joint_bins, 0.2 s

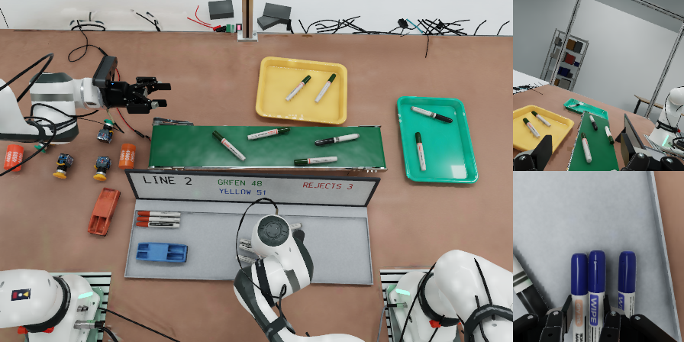R joints -30 -63 107 -132 79 121 133, 135 -52 21, 0 0 -100, -96 29 0, 35. L joints 7 26 -10 -120 -89 94 126, 547 229 256, 0 -100 0, -94 0 35, 76. Camera 7 3 1092, 34 -3 -94, -1 -100 3

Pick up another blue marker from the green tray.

128 128 128 128 128 128 128 0 128 128 128 128 128 128 128 218
